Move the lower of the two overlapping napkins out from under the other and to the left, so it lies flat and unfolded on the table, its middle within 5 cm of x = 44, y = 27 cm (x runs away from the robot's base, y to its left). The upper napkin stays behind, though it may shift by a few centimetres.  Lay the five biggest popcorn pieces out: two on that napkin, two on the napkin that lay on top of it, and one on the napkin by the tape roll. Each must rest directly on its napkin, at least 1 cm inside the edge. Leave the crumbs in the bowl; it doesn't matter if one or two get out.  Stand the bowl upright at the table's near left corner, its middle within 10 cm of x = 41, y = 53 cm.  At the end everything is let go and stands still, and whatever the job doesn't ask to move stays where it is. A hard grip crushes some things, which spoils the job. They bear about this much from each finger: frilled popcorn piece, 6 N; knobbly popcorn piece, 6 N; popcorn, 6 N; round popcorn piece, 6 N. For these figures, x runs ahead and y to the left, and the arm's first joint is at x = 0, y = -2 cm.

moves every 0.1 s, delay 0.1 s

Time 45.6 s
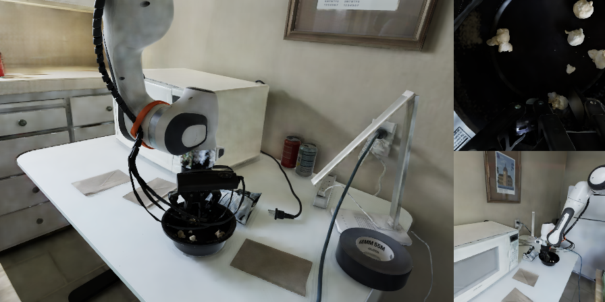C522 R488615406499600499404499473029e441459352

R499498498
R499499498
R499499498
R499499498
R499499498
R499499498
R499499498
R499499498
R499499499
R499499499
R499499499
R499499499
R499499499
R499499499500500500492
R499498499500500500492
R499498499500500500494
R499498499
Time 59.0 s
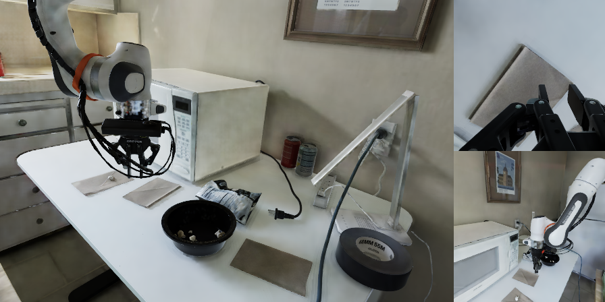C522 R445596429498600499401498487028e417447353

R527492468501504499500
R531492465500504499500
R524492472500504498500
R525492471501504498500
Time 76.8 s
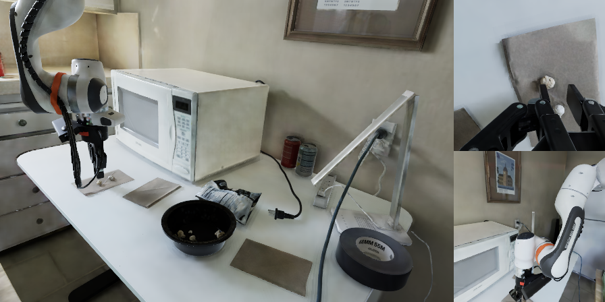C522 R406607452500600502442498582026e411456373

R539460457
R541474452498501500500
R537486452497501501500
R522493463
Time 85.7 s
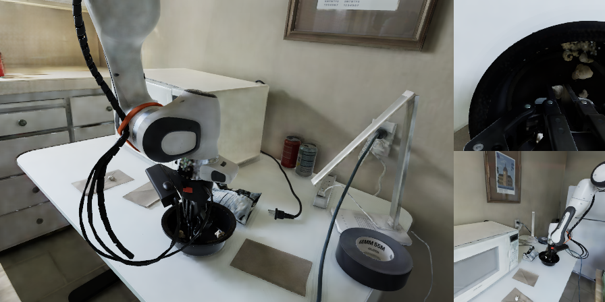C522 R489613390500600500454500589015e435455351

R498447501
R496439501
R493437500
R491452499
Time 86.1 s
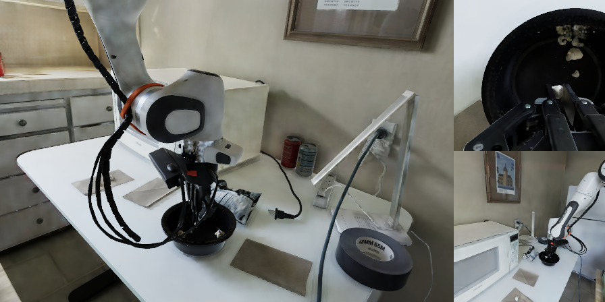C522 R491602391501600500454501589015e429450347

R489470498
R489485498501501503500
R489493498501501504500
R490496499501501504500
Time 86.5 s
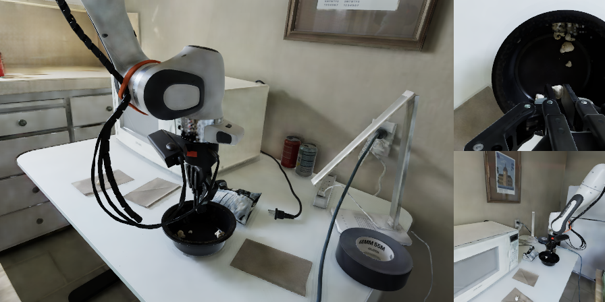C522 R491593391502600500455501589015e423446343

R492495500501500503500
R495494500
R497494500
R498495499
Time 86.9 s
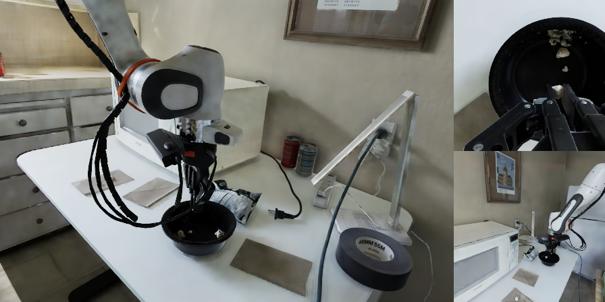C522 R489593391500600501455499589015e422445343

R499497499
hold
hold
hold
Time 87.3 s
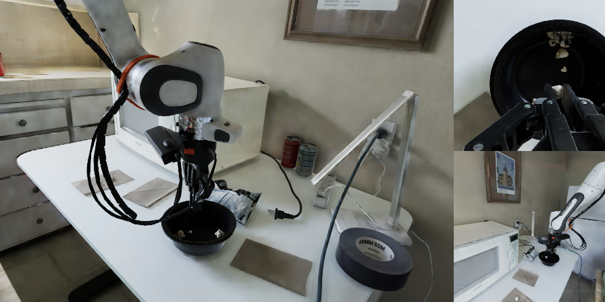C522 R488592391499600501455499589015e421445342

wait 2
R501501501
R501501501
R501501501
R501501501
R501501501
R501501501
R501501501
R501501501
R501501501
R501501501
R494502509
R488503516
R478504526
R471505533
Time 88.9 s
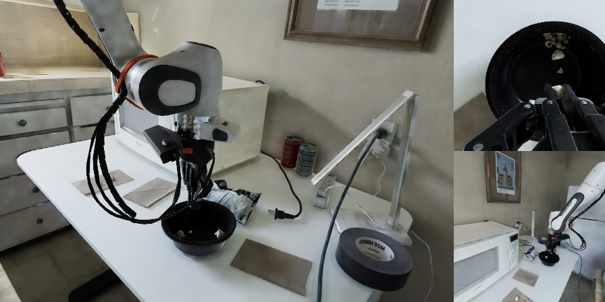C522 R486592394499600501454499589015e420445343

R471506532
R471506532
R471506532
R471507533
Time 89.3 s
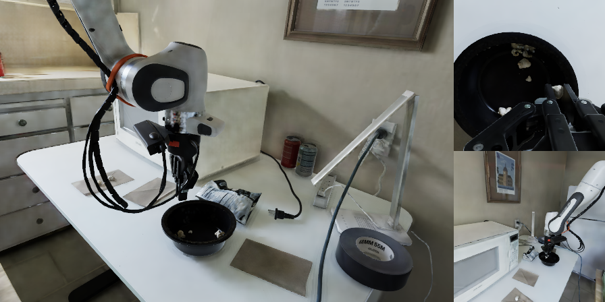C522 R476593404498600501454498589015e419445346

R470507534
R471507535
R472507535
R473507536
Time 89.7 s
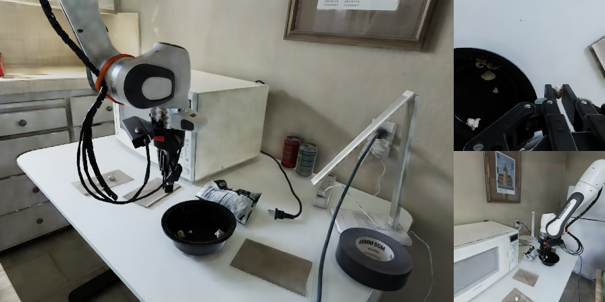C522 R466594414498600501454498589015e418446349

R474507538
R474507540
R475513539
R476519538
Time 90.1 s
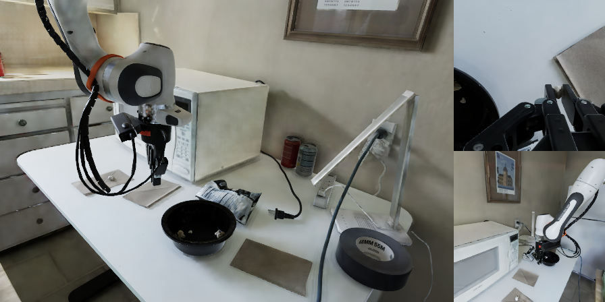C522 R456595424498600501454498589015e417447354

R481522533
R487529526
R493531520
R498531515
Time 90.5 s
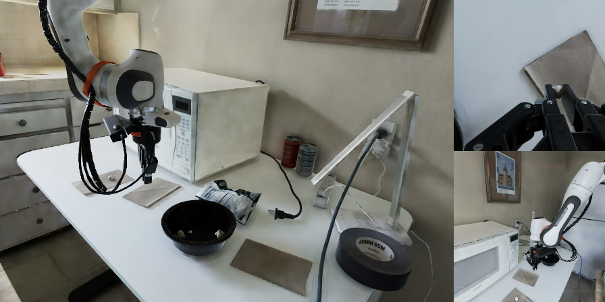C522 R448601432498600501454498589015e419450360

R502525511
R504522508
R505519507
R506517506
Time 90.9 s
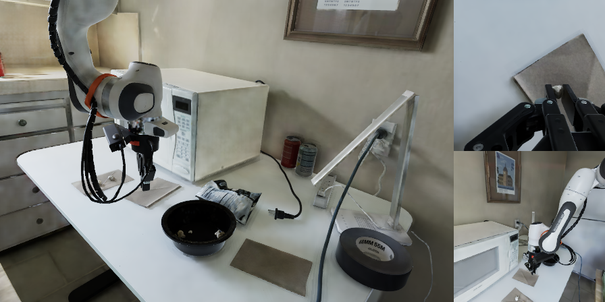C522 R447607434497600501454498589015e422454364

R505515505
R505514505
R505514504
R505514504
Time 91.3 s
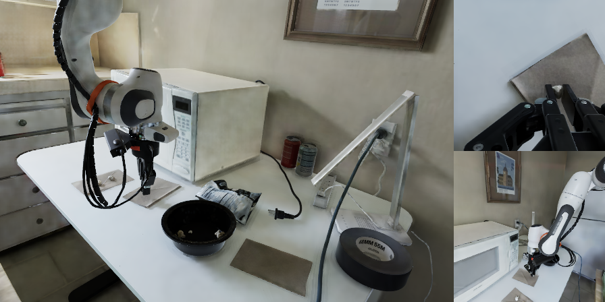C522 R447610434497600501454498589015e423456366

R505513504
R505510504
R505507504
R505505503
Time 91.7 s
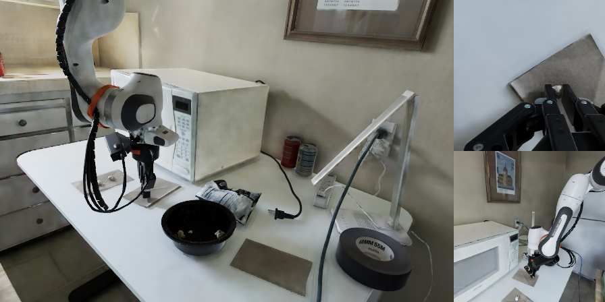C522 R447613434497600501454498589015e424458368

R505504503
R504503503
R502502502
R501501501
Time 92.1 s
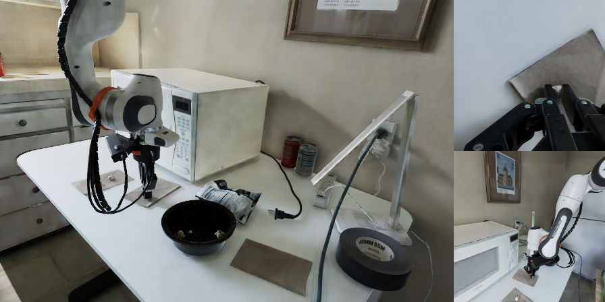C522 R449614435499600501455499589015e424458369

hold
hold
hold
R500500499500500500516
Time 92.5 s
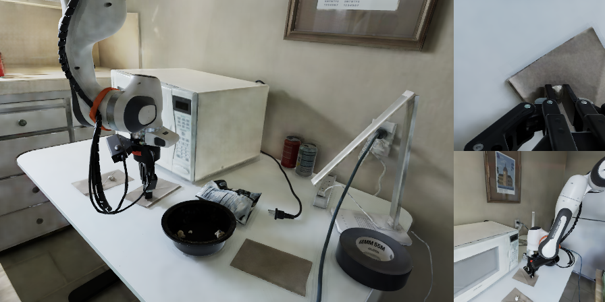C522 R449614435500600501455499589015e424458369

R500500499500500500516
R500500499500500500512
hold
hold
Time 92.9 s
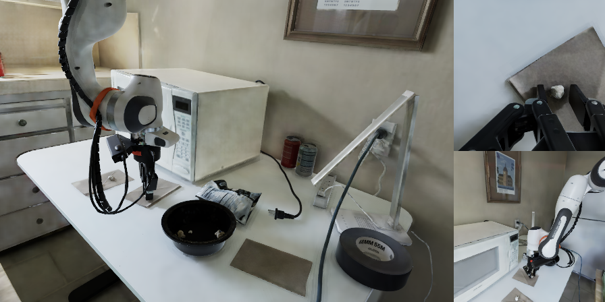C522 R449614435500600501455499589030e424458369

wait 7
R499491500
R499481500
R501467498500499500500
R501454496499497501500
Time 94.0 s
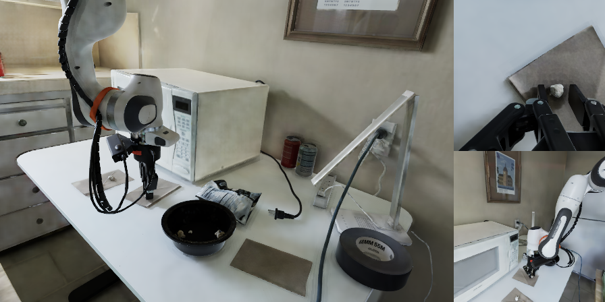C522 R450612436500600501455499589030e423457368

R509445481499495501500
R516441467499494502500
R521454455499494502500
R522467449498494502500
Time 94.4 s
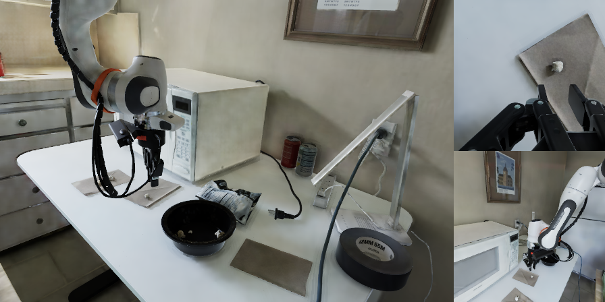C522 R454601434501600502451499587030e421452361

R519479450498494502500
R517487452499494503500
R517490454499494503500
R518491456500494503500
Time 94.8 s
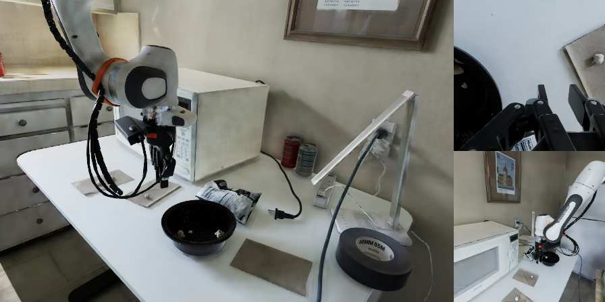C522 R464596419501600500447500585030e419447352

R520490457500494502500
R522490458500494502500
R521489460500495501500
R512490471501496501500
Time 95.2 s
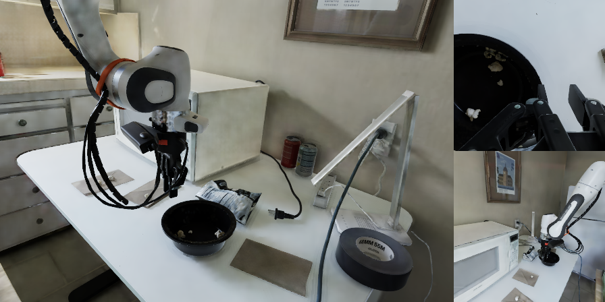C522 R473595407501600500442501582030e419446348

R509491475501496502500
R507491479501496502500
R507491479501496502500
R507492480501497502500
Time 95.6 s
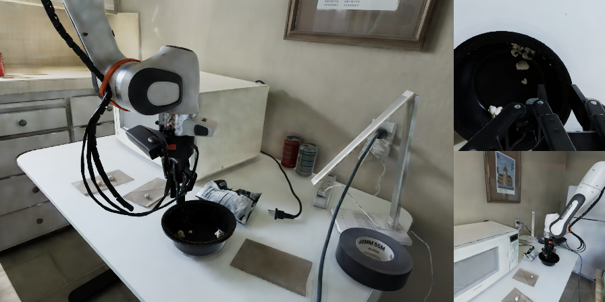C522 R477595401500600500440501580030e420445346

R505492482501497502500
R501492487
R499492489
R498492490
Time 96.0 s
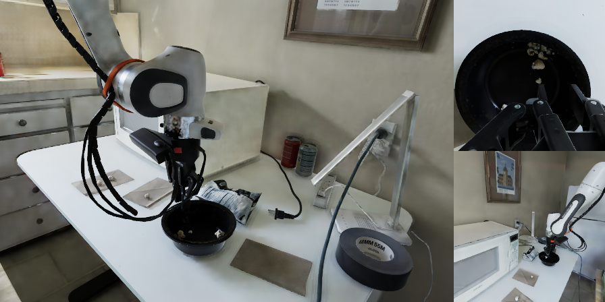C522 R480594397500600500439501579030e420445344

R499492489
R500492489
R501492488501498502500
R499492490
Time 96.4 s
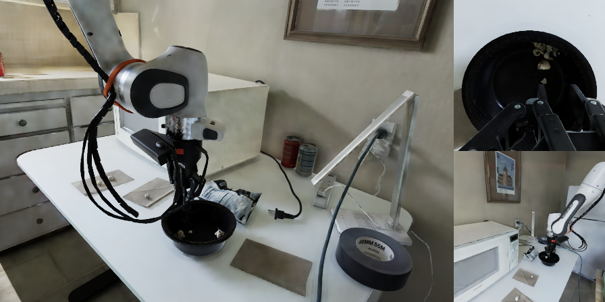C522 R481594395500600500438501579030e420445344

R497492492
R495492495
R494492496
R494493496
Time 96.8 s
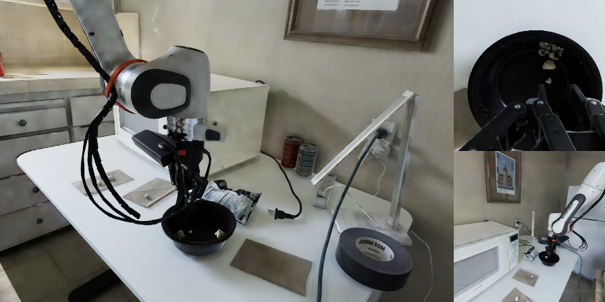C522 R482594394500600500438500578030e420445343

R495493496
R496495497
R497497499
R498499500
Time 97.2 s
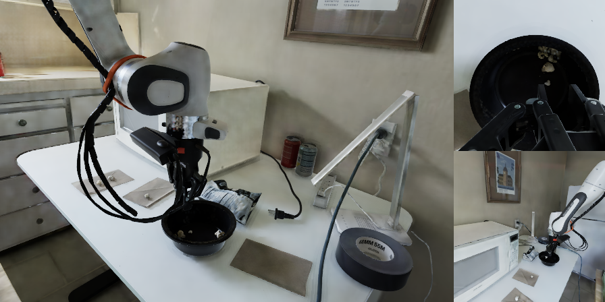C522 R481592393499600500437499578030e418444342

hold
R500502501
R501502501
R501501501
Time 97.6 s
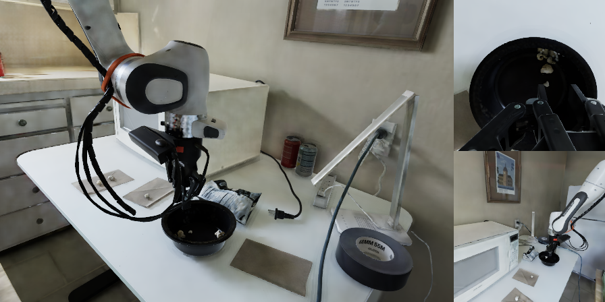C522 R481592393498600500437499578030e418444342

R501501501
R501501501
R501501501
R501501501
R501501501
R501501501
R501501501
R501501501
R501501501
R501501501
R501501501
R501501501
R501501501
R502501501
R502500502
R502500501
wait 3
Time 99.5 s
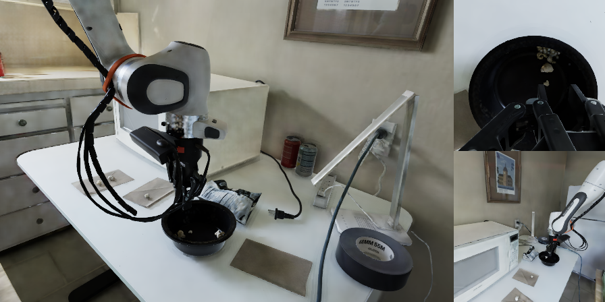C522 R481592393498600500437499578030e419444343

hold
R500508500
R501516500
R502527500
R504536501
R504539500
R505540500
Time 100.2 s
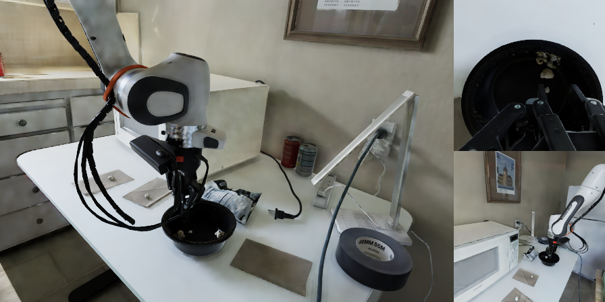C522 R480599393497600501437498578030e423446345

R506535499
R506529500
R505522500499500497500
R504516501499500497500
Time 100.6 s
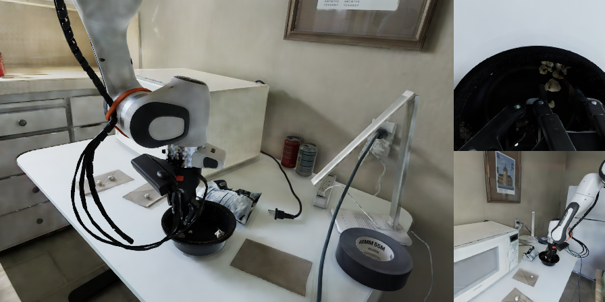C522 R480610393496600501437497578030e431451349

R503512501499500497500
R502509501500499497500
R502506501500499497500
R501505500
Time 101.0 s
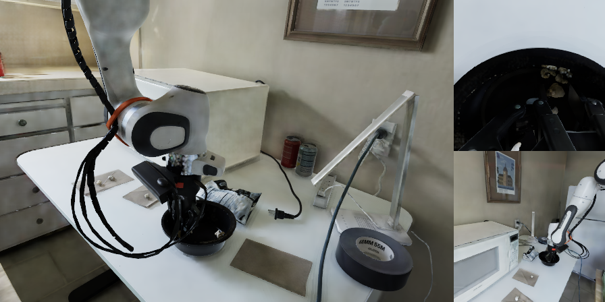C522 R480613393497600501438497578030e433453351

R502503500
R502502500
R502501500
R502501500
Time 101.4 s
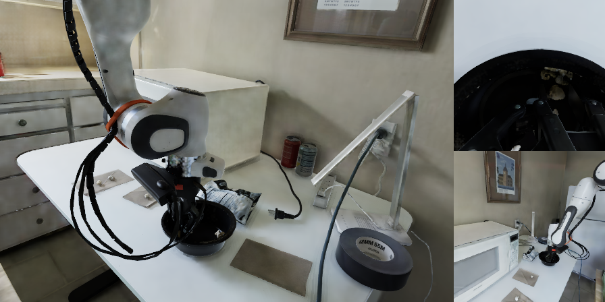C522 R480614393497600501437497578030e434454352

R502501500499500497490
R501501500499500498490
R500500500500500499492
hold
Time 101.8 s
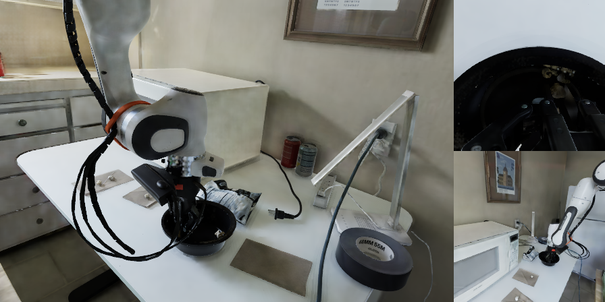C522 R481614393499600500437499578020e434454352

hold
R499500498
R499500498
R499500498
R499500498
R499500498
R501497499
R503494499
R504484500
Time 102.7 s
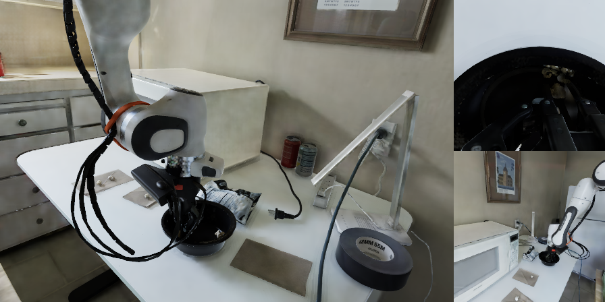C522 R481614393499600500437499578020e433454352

R506475501
R505460501
R503448501
R501440501
